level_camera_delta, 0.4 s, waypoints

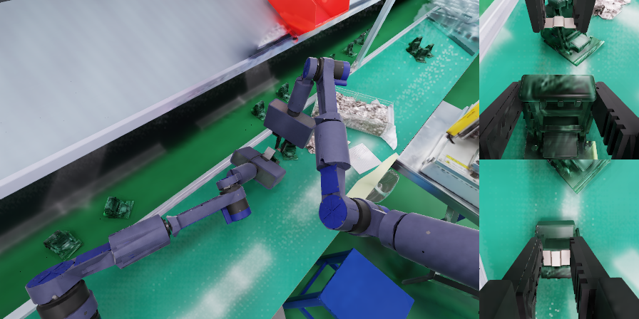R 173 598 478, -6 100 -8, 77 0 -64, 16. L 145 628 445, 52 57 64, 78 0 -63, 40. Base. Head -8 55. Camera 678, 5 82 58, 100 -6 0

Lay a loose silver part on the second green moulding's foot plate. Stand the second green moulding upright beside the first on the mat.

R495530500500500501485 L499500500500500500489 B500500500 E500499
